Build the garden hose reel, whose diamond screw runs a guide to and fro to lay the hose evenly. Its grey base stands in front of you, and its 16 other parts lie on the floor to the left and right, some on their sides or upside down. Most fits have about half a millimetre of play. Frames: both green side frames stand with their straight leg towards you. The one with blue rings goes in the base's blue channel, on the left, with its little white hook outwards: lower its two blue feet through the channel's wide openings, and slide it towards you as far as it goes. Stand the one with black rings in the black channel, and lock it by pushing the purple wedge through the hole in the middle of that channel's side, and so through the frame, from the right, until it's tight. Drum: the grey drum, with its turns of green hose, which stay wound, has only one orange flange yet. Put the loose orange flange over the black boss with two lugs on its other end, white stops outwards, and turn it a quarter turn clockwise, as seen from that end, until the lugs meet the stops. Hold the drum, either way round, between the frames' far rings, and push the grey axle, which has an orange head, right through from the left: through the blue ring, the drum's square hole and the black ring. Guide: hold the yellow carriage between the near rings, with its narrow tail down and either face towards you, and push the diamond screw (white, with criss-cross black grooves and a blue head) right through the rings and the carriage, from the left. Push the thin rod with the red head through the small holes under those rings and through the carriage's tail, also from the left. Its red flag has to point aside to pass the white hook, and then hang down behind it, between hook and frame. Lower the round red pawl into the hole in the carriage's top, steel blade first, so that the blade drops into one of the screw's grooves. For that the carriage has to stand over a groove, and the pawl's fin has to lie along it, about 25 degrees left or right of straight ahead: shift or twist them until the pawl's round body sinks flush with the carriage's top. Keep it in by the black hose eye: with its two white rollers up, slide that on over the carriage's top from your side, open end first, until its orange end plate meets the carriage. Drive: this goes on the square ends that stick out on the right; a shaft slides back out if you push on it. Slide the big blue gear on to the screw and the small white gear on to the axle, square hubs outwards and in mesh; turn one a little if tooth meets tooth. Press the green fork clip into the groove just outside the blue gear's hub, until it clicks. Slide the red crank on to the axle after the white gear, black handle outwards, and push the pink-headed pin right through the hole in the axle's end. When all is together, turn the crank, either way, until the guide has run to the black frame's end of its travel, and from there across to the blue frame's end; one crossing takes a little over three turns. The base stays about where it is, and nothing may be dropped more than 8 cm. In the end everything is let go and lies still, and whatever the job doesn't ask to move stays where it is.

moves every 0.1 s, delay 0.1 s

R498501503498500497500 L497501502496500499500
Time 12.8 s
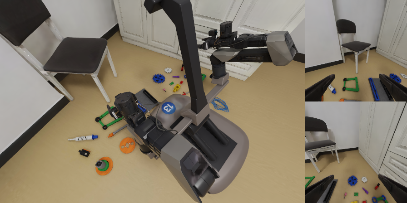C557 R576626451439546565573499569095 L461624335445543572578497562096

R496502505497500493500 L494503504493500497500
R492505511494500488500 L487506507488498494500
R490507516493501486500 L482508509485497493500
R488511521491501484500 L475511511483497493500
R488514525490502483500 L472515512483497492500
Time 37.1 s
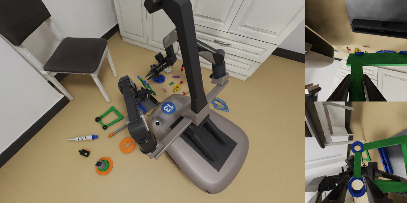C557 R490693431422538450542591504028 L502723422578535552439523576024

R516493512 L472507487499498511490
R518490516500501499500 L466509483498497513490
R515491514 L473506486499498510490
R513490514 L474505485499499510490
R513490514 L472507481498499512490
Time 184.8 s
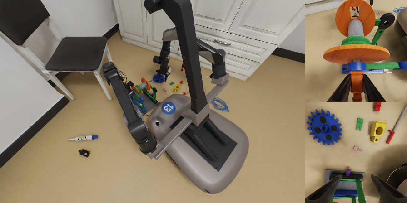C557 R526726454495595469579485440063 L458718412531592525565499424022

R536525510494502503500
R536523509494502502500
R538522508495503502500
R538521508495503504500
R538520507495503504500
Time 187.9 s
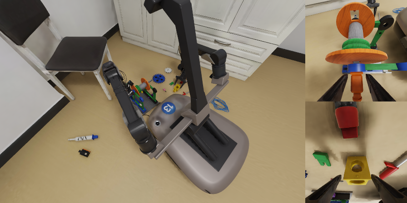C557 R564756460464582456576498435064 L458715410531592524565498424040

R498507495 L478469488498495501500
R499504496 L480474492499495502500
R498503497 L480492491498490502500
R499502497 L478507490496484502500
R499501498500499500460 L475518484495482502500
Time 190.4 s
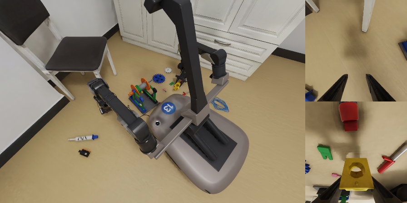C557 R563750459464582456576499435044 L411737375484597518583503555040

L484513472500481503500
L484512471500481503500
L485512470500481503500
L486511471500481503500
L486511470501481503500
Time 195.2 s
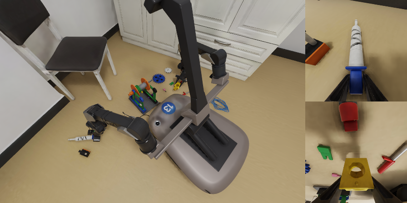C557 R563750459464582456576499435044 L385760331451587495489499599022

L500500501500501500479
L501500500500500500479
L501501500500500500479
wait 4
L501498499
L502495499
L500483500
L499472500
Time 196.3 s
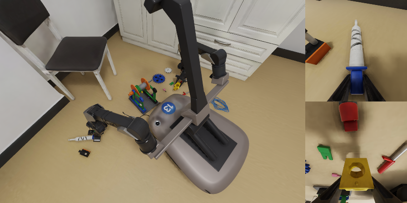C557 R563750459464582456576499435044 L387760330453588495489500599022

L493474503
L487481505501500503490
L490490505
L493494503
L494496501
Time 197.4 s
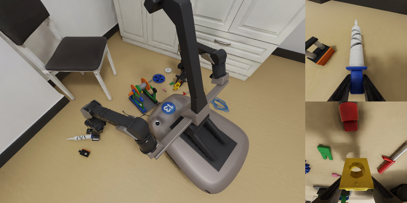C557 R563750459464582456576499435044 L386753330452588495489500599022

hold
R500492499 L498491500
R500483498500499499490 L497481501
R490480498503493503490 L496472504498506498490
R480482499506487506490 L495467508496511495490
R475484499507484508490 L497465509494513493490
R472485496507483508490 L498463510494514493490
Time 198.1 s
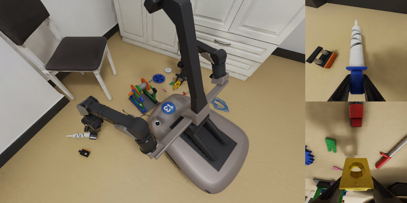C557 R559742458465583456585508448044 L386741331459591494505508600022

R473485496507484508490 L500462509495515493490
R474484495507484509490 L502462508495515492490
R474484495507484509490 L505461506495514492490
R474484495507484509490 L506461506496514492490
R474484494507484509490 L508463506497515492490
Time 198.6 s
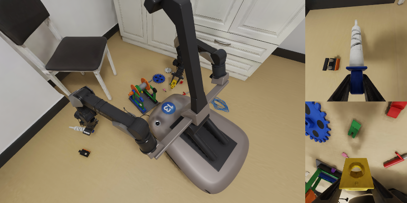C557 R550736455466583456593523471044 L389727333471596494531515594022

R475483493507484509490 L509465505497515492490
R475483492507484509490 L510471506497515492490
R475482492507484509490 L509477507498515492490
R475482491508484510490 L510488507499515492490
R476481491508485510490 L511496507499515491490
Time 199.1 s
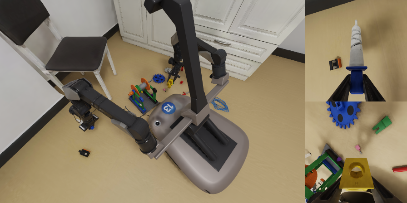C557 R540729452465583456592539500044 L395716335485599495558513581022

R477481490507485509490 L510503507499516491490
R477481490507484509490 L509506508499516491490
R477480489507484510490 L511510507499516490490
R478479488507485510490 L513511507500516489490
R479479488507485510490 L514511507501515489490
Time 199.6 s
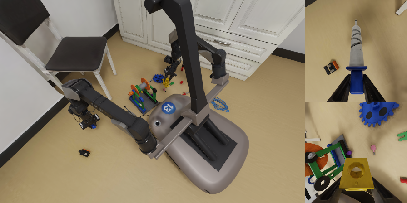C557 R530720447464583457580552531044 L399718337500600496581503558022

R478479488507485510490 L513511507501515489490
R478478488507485511490 L513511507501516489490
R479478487507484511490 L514510507502516489490
R481478486507485510490 L516509507502515489490
R481477486507485510490 L516509507502515489490
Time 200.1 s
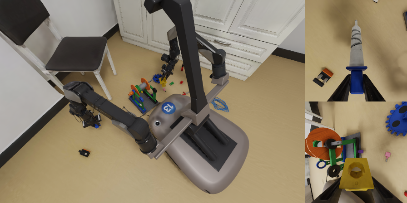C557 R523712442461582457561558554044 L403720339513599496593489536022

R482476485507485511490 L516508507503515489490
R482476486507486511490 L516507507504515489490
R483476485507486511490 L516506506504515489490
R483476485507485512490 L517506507505515489490
R484475485507485512490 L517505507505515489490
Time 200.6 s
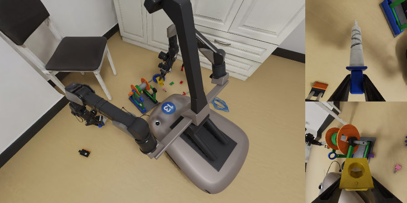C557 R517702436458580456535559573044 L409722342528596496596473508022

R485475485508486511490 L518504506505515489490
R485475484508486511490 L518503507506514489490
R485474483507486512490 L518503507507514488490
R486476484507486512490 L518502506507514488490
R487479484507486512490 L519501506507513489490
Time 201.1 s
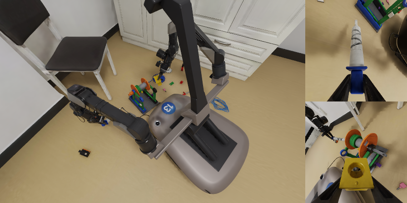C557 R511691429455577455502551586044 L415722344543590497587457476022

R487484484507486512490 L520500506507513489490
R488489483507486512490 L519499507508513488490
R486496483507487512490 L519499507509513488490
R485500484507487512490 L519499506509513489490
R486504482507487511490 L521498506509512489490
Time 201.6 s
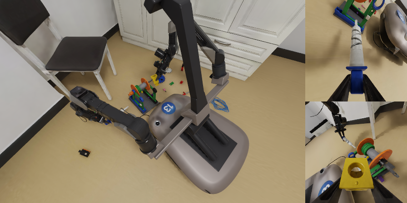C557 R506688423450573454475538589044 L421721346555583498572451452022

R488509481507487510490 L521496507510512488490
R488510480507487511490 L524496511509510489490
R489511480507487511490 L528498514507507491490
R489512479507487511490 L529498517503504494490
R489513478507487511490 L527498518501501496490
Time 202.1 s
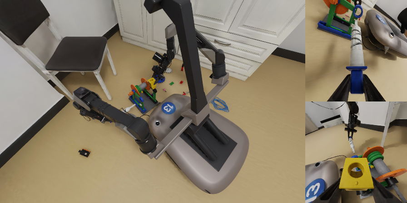C557 R500691416446570452450519584044 L430720351565576499557450435022

R490518477507487511490 L519497516
R492522477507488511490 L513497511
R497531485504493506490 L509498508
R501535492 L509498506
R502534498 L509499506
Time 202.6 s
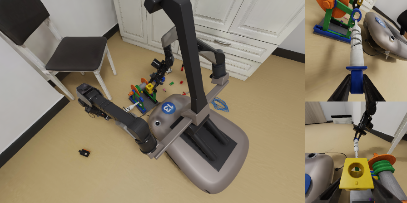C557 R496701409444566450436503577044 L434720355565576500557451434022

R502526499 L508498505
R501521501 L506499504
R500517500 L506499503
R499514499 L506499502
R500513499 L506499502
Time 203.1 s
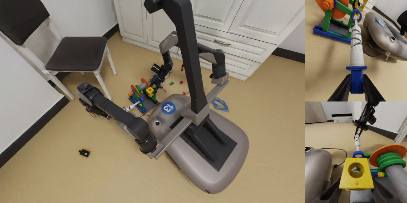C557 R497710409444566450436504576044 L435720356565576500557451434022

R500509499 L505498502
R499508500 L504499501
R498507501 L503499501
R498508502501500501490
R498509502
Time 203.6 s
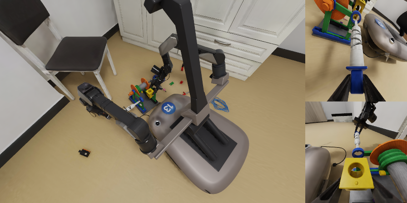C557 R496714409444566450435503576044 L436719357566575500556450434022

R499507500
R499504500
hold
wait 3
R499502500500500502490
R498503501501500503490
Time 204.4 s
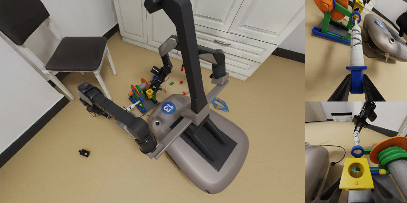C557 R496715410443566450435502576044 L436719357566575500556450434022

R498505502
R497505502501500502490
R497503502
hold
hold
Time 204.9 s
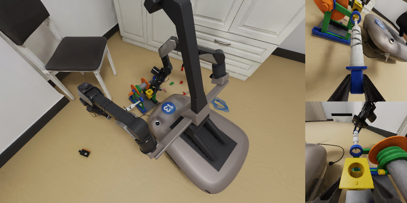C557 R495717410442565451435500576044 L436719357566575500556450434022

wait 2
L501500501500499500507
L503500502
L503500503
L503499505501500499500
L503499506
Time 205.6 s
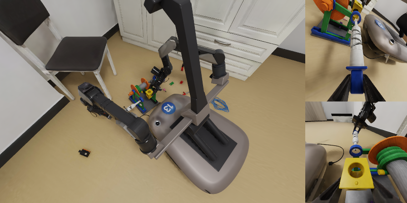C557 R495717410442565451435499576044 L438719358568574501556449435022

L505500505
L506501506
L505500507
L505499506
L504499507
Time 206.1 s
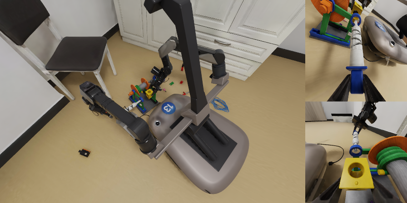C557 R495717410442565451435499576044 L440719360568574501556449435022

L504499507
L505500506
L505500506
L505499506
L505499507
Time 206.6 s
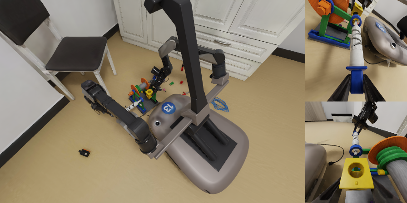C557 R495717410442565451435499576044 L443719363568574501556449435022

L505499506
L505499506
L505499507
L505499507
L505500507
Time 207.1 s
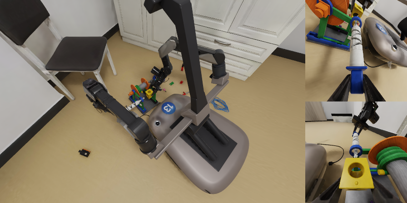C557 R495717410442565451435499576044 L446719365568574501556449435022

L505500506
L505500506
L505499507
L505499507
L505499507
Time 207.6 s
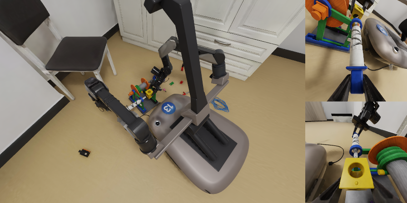C557 R495717410442565451435499576044 L448719367568574501556449435022

L505499506
L505499506
L505499507
L505500507
L505500507
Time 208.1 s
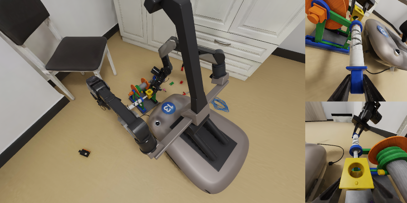C557 R495717410442565451435499576044 L451719370568574501556449435022

L505500506
L506500506
L506500506
L505500506
L505500506
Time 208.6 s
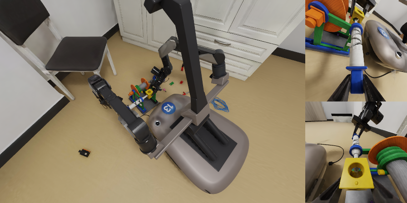C557 R495717410442565451435499576044 L454719372568573501556449435022

L505500506
L505500507
L505500507
L505500507
L505500506
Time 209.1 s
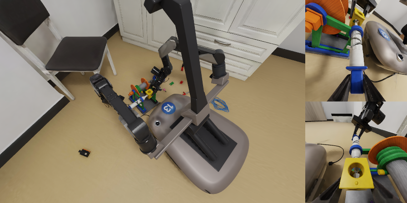C557 R495717410442565451435499576044 L457719375568573501556449435022

L505500506
L505500506
L505500506
L505500506
L505500506
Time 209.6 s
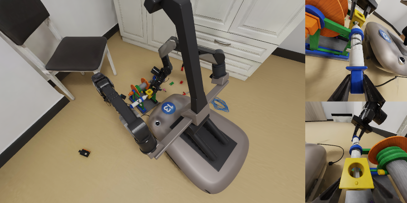C557 R495717410442565451435499576044 L459719377568573501556449435022

L505500506
L505500506
L506500507
L506500506
L505500506
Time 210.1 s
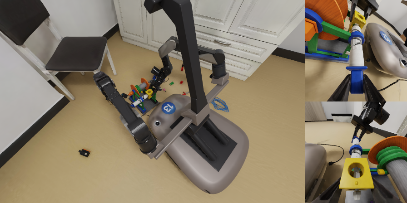C557 R495717410442565451435499576044 L462719379568573501556449435022

L505500506
L505500507
L505500507
L505500507
R500499500 L506500508
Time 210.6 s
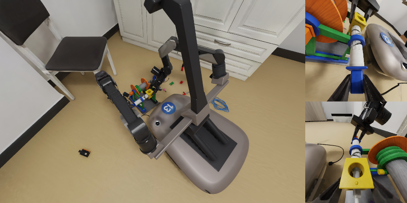C557 R495716410441565451435499576044 L464719381568573500556448436022

R501499501 L507500509
R502498501 L508498510
R502498501 L509497511
R502497502499500501490 L510496512503500500500
R501497502 L510497511
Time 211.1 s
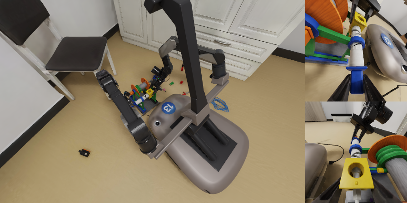C557 R496716412441565451436500577044 L466719383567574500557448436022

R501497502 L509497511
R500497502 L507497510
R499497501 L507497510
R499497501 L507497509503501499500
R498497501 L508497510504501497500
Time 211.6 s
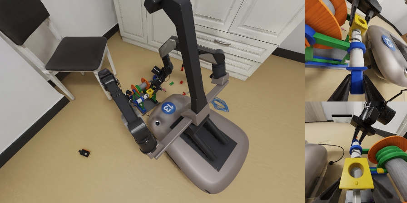C557 R496716411441564451436500576044 L469719386567574501557449435022

R498497500 L508497510503501497500
R498498500 L509496509502501497500
R499498501 L509496509
R499499501 L509497509
L510497510502499499500
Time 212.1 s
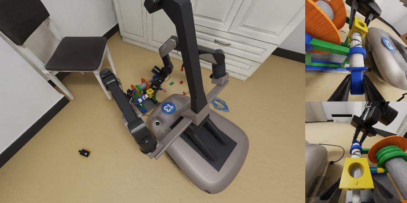C557 R496716412442564451436500577044 L471718388569573501556449435022

R499500500 L510498510
R499501501 L509498510
L506498509
R499502501 L506498508
R500502500 L506498507501499499500
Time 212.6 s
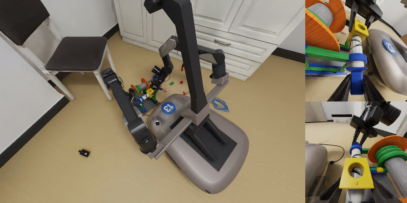C557 R496716412441564451435500576044 L474718390569572502556449435022

R500503500 L506499507
R500502500 L504499505
R500502500 L503499504
R501502500 L502499503
R501502500 L502499503
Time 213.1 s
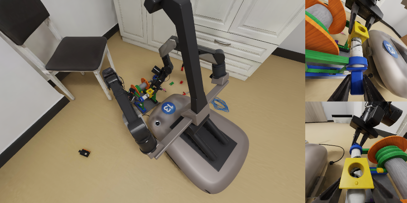C557 R496716412441564450435500576044 L475718392569572503556449435022

R501502500 L502499503
L501499503
L501499502
L501499502
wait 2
R500500500500500500517
R500500500500500500517
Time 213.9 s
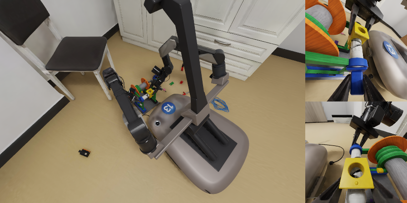C557 R496716412441564450435500576044 L475718392569572503556449435022

R500500500500500500515
R502501499
R502501499
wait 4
R506493504
R511486508
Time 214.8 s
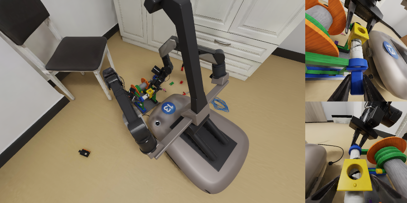C557 R496716412441563450435499576059 L476718392569572503556449435022

R518476516
R520469525501501500500
R522485529504503497500
R521503530506504495500
R523515526506503494500
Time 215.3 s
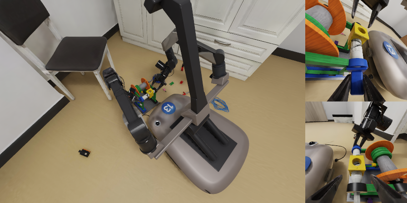C557 R506709421442567453436498577059 L476718392570572503556449435022

R526520523505503493473
R528523522505504493473
R528524520505503492483
R529524519505503492500
R529523519505503492500
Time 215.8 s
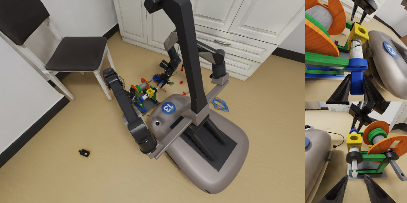C557 R518719431449578463439497579033 L476718392570572503556449435022

R529522517505503492500
R531522517504503492500
R532521516504503492500
R532521516504503491500
R533520514504502491500
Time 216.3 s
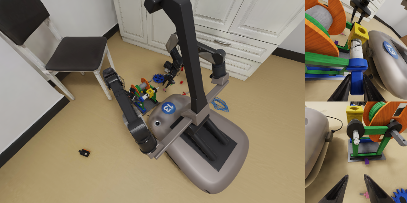C557 R530728439457585471441498581033 L476718392570572503556449435022

R534519514504502491500
R534518513503503492500
R536517512503503491500
R538517511503502491500
R537515510503502491500
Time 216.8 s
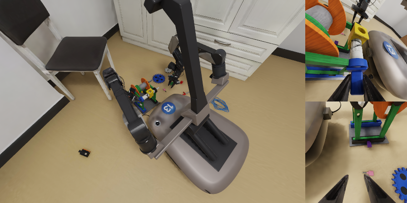C557 R545735445468592478443499582033 L476718392569572503556449435022

R538514510502502491500
R539513508502502491500
R538513508502503491500
R540512505502503490500
R540511505502502490500
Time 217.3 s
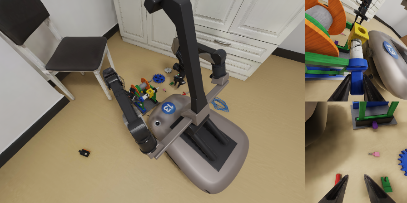C557 R561741449480597483445503583033 L476718392569572503556449435022

R539510504501502491500
R540509503501502491500
R542508501501502490500
R540507500500502491500
R535505498499502492500
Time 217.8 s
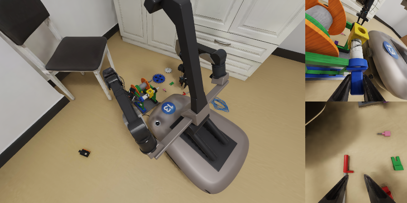C557 R578745451494599486446509584033 L476718392569572503556449435022

R530504498500502493500
R525502498500502494500
R520502497499501495500
R516502498500501496500
R512502499
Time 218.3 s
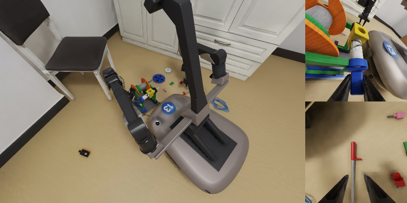C557 R589746451502599486449513585033 L476718392569572503556449435022

R510503499
R508505499499501498500
R508506499
R507507500
R506506500500500498500
